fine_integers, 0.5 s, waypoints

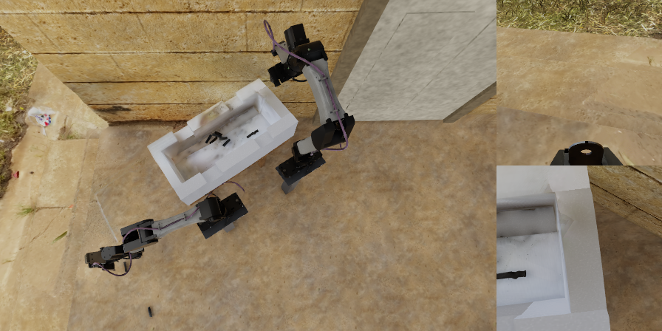R 270 -261 749, 45 -3 -89, -4 -100 1, 87. L 145 837 268, 19 95 -26, 97 -22 -10, 11. Camera -211 201 1585, 27 -17 -95, -54 -84 0
26955,-26063,74863,30389,-621,7161,8701,14545,83706,26798,-16106,-11808,-11317,1085

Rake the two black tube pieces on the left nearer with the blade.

26955,-26042,74878,30385,-633,7156,8752,13961,81160,25530,-16498,-12061,-10995,0
